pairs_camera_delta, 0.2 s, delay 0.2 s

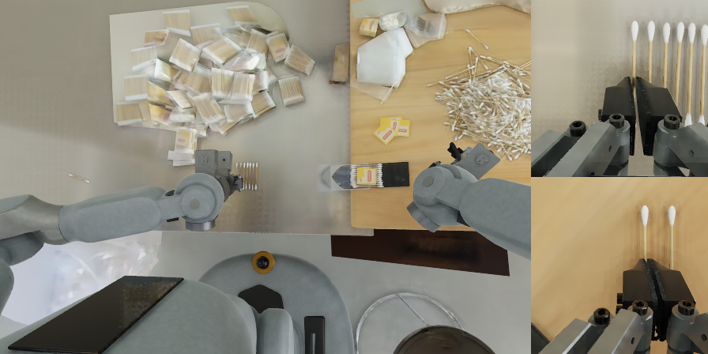R 424 1 801, 47 -9 88, 66 70 -28, 3. L -84 1 938, 16 -14 98, 99 -1 -16, 7. Camera 850, -17 -23 -96

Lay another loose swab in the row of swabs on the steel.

R: position x=-6 y=-11 z=-33 rotation rx=+0.6 ry=+0.0 rz=+0.2 grip=-3 | L: position x=-4 y=-9 z=-35 rotation rx=+0.3 ry=+0.3 rz=+0.0 grip=+1
